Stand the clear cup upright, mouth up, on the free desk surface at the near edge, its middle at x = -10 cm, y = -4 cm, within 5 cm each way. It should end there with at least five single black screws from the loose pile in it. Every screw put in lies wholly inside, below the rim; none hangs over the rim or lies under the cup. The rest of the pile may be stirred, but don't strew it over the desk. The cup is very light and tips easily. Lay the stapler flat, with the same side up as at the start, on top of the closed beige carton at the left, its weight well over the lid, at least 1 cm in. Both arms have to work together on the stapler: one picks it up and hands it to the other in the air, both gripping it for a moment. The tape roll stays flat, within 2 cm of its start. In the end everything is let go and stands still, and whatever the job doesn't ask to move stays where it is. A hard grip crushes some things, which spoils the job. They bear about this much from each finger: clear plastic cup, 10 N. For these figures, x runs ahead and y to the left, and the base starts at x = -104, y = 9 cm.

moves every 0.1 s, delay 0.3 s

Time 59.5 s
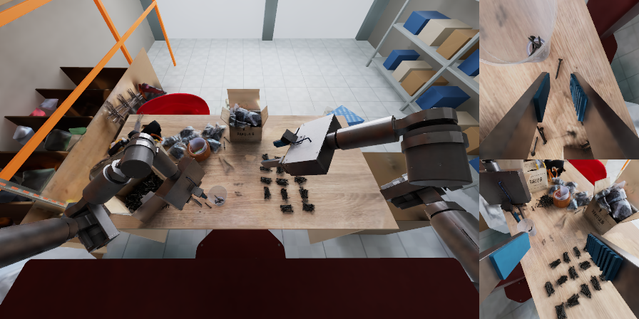C558 R522598319442574533550500587073e613584290 L464648299529595486457500410025e398607277 E500557

L501502500
L501501499
Le504503497
Le504502497
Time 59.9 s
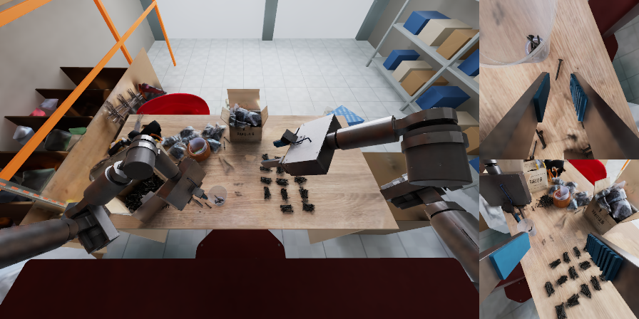C558 R522598319442574533550500587073e613584290 L464650299529595486457500410025e398608276 E500557

hold
hold
hold
L501500500
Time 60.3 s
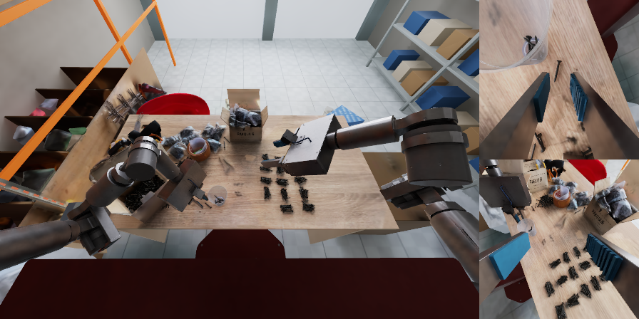C558 R522598319442574533550500587073e613584290 L465650298529595486456500410025e399609276 E500557

L502501500
L502502499
L503502499
L503502499
L502502499
L502502499
L503502499
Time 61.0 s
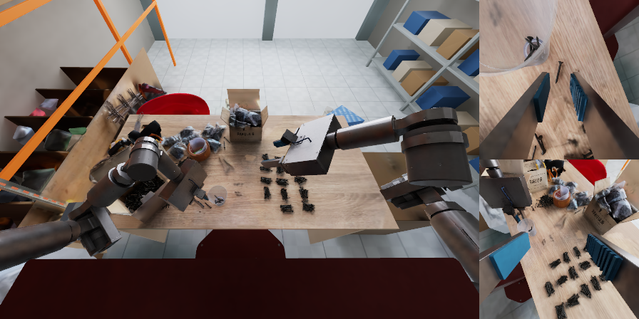C558 R522598319442574533550500587073e613584290 L466651298529595486457500410025e399609275 E500557

L503502499
L502502499e506504495
L502502499e506504495
L502501499
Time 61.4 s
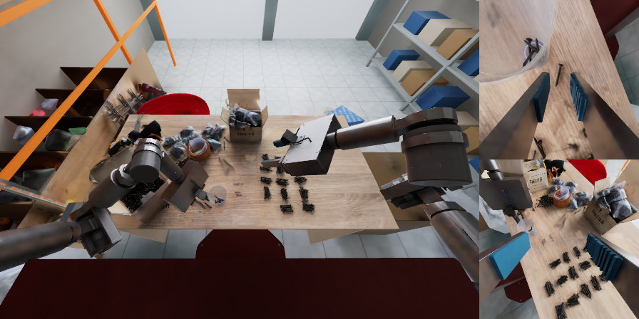C558 R522598319442574533550500587073e613584290 L467652298529595486457500410025e400609275 E500557

L501501500
L500502499
L500503499
L500503500
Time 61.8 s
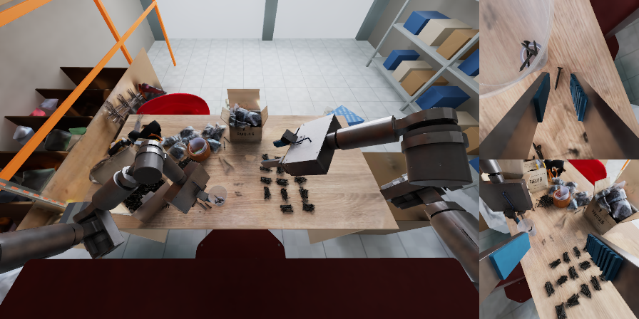C558 R522598319442574533550500587073e613584290 L467653297529595486456500410025e401610274 E500557

hold
L500502500
L500503500
L500503500e504504495
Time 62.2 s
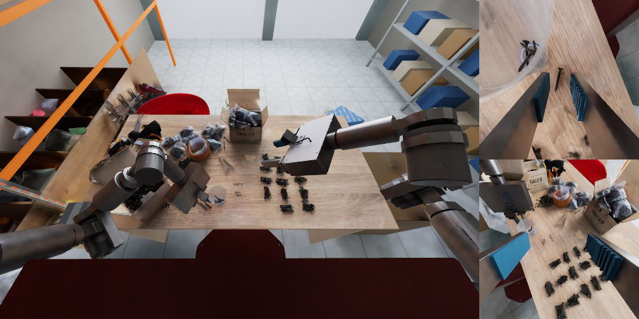C558 R522598319442574533550500587073e613584290 L468654297529595486456500410025e402611273 E500557

L500503500e505504495
L500502500
L500501500500500500475
L500500500500500500475
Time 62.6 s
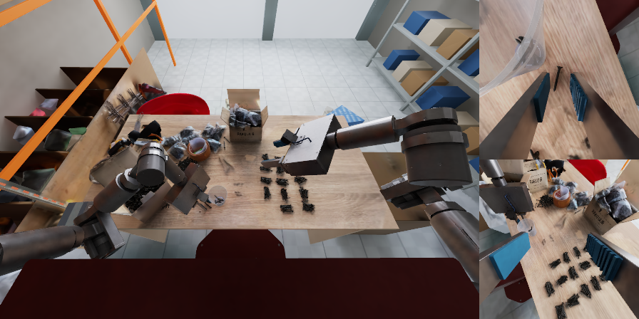C558 R522598319442574533550500587073e613584290 L467655297529595486456500410025e402612272 E500557

hold
hold
hold
hold
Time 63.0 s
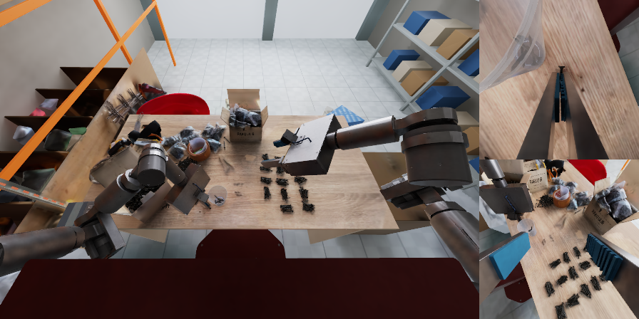C558 R522598319442574533550500587073e613584290 L467656297529595486456500410001e402612272 E500557

L500498500
L499497500
L499497500
L499497501
L499496501
L499496500
L499497500
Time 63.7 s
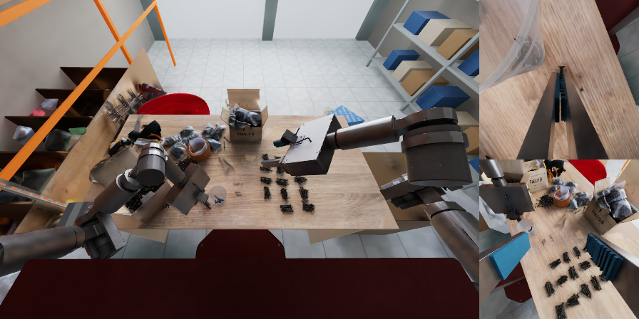C558 R522598319442574533550500587073e613584290 L467655297529595485456499410001e402612272 E500557

L499497500
L498496500
L498496500
L499497501
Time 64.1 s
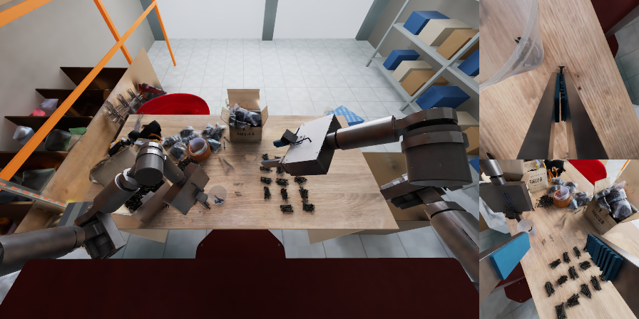C558 R522598319442574533550500587073e613584290 L467654296529595485456499410001e402612272 E500557

L499497501
L499496500
L499496500
L499497500
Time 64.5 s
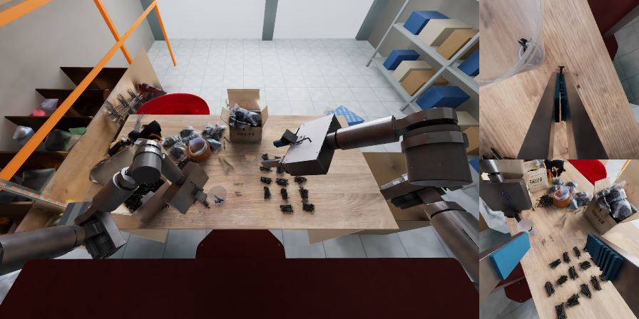C558 R522598319442574533550500587073e613584290 L466653297529595485456499410001e402611273 E500557

L499497501
L498496501
L499496500
L499496500
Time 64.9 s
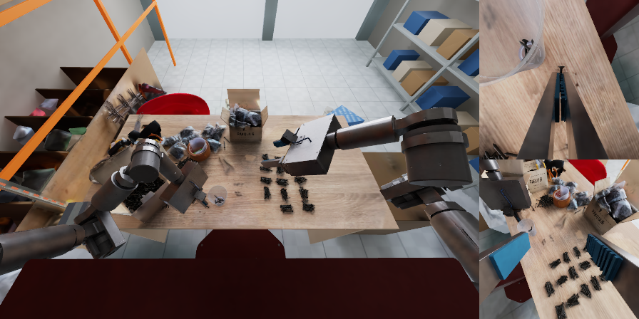C558 R522598319442574533550500587073e613584290 L466651297529595485456499410001e402611273 E500557

L499497500
L499497501
L499497501
L499497500
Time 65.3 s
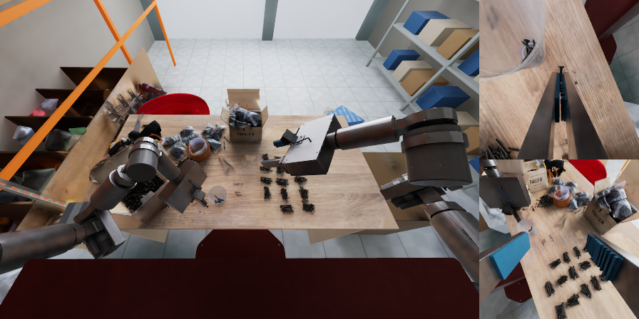C558 R522598319442574533550500587073e613584290 L465650297529595485456499410001e402611274 E500557

L499496500
L498496500
L499497500
L499497501
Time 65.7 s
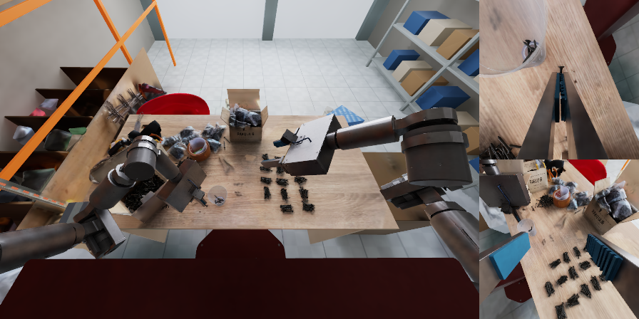C558 R522598319442574533550500587073e613584290 L465649297529595485456499410001e402610274 E500557

L499496501
L499496500
L499496500
L499497501
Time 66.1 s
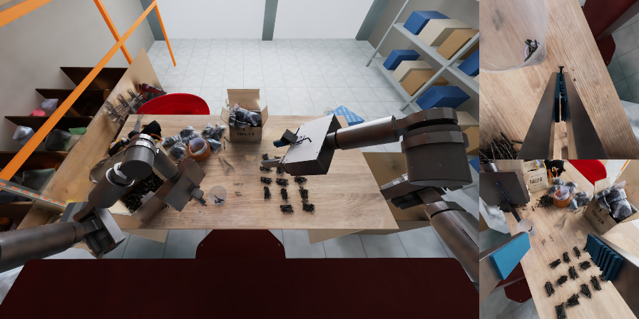C558 R522598319442574533550500587073e613584290 L464647297529595485456499410001e402610275 E500557

L499497500
L498496500
L498496501
L499497500
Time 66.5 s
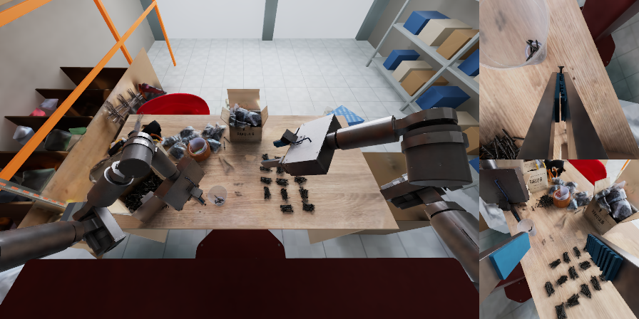C558 R522598319442574533550500587073e613584290 L464646297529595485456499410001e402609275 E500557

L499497500
L499496501
L499496501
L499496500
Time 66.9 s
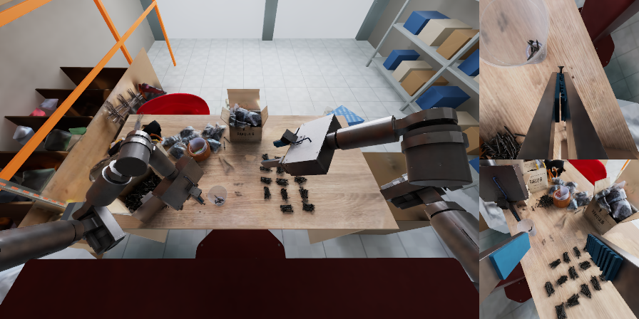C558 R522598319442574533550500587073e613584290 L463645298529595485456499410001e402609276 E500557

L499497500
L499497500
L499496500e495496503
L499496501e495496504
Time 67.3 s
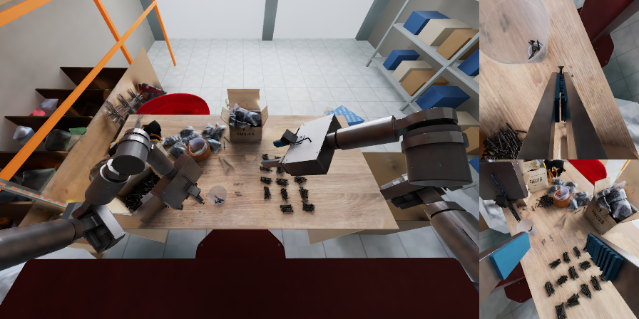C558 R522598319442574533550500587073e613584290 L463644298529595485456499410001e401608277 E500557

L498497501
L498497500
L499496500
L499497500
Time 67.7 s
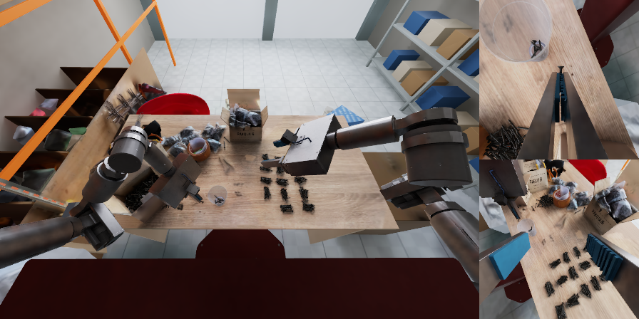C558 R522598319442574533550500587073e613584290 L462642298529595485456499410001e400607278 E500557

L499497501
L499497501
L499497500
L499496500
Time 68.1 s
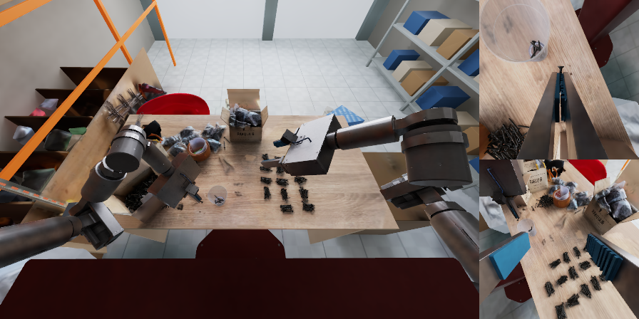C558 R522598319442574533550500587073e613584290 L462641298529595485456499410001e400607278 E500557

L499496501
L499496500
L499496500
L499497501
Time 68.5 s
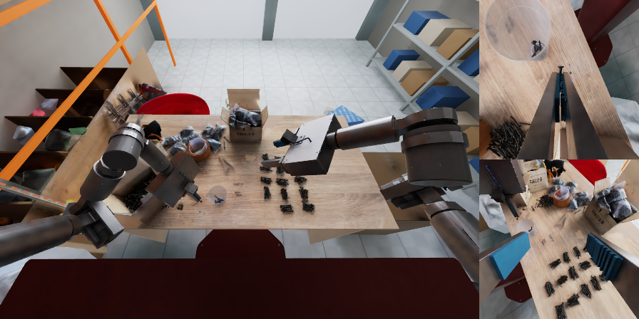C558 R522598319442574533550500587073e613584290 L461640298529595485456499410001e400606279 E500557

L499497501
L499496500
L500496500
L499497501
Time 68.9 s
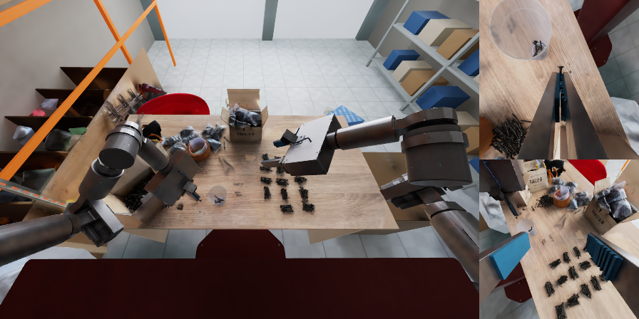C558 R522598319442574533550500587073e613584290 L461639299529595485456499410001e400606279 E500557

L499497501e495496503
L499496500
L499496500
L499496500
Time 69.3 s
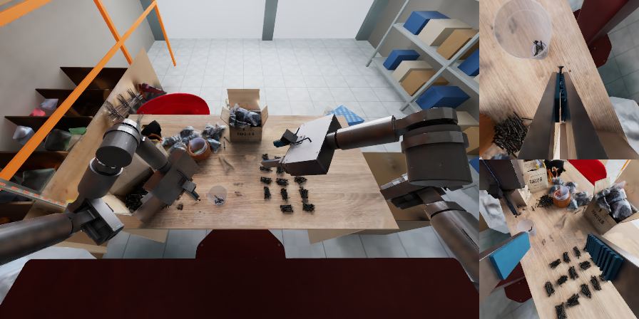C558 R522598319442574533550500587073e613584290 L460637299529595485456499410001e400605280 E500557

L499497501
L499497501
L499496500
L499496500
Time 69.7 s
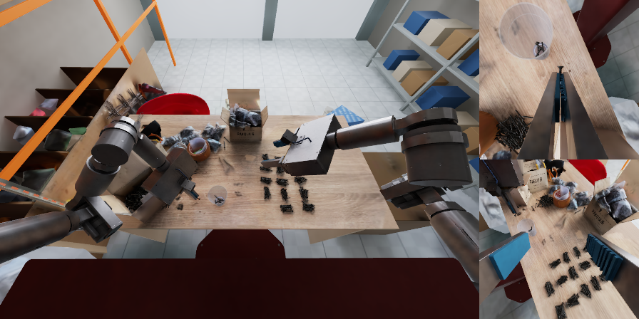C558 R522598319442574533550500587073e613584290 L460636299529595485456499410001e399604281 E500557

L499496501
L499497501
L499497500
L499496500
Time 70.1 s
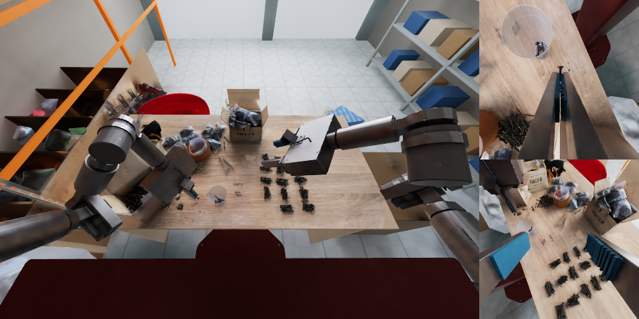C558 R522598319442574533550500587073e613584290 L460634299529595485456499410001e399603282 E500557

L499496501
L499497501
L499497500
L499496500e495495503
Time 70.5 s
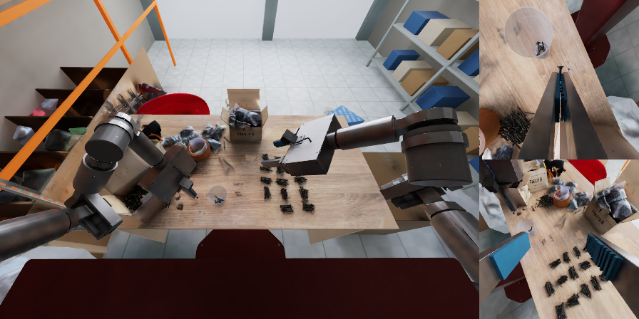C558 R522598319442574533550500587073e613584290 L459633300529595485456499410001e399602283 E500557

L499496500e495495504
L499497501
L500498500
hold
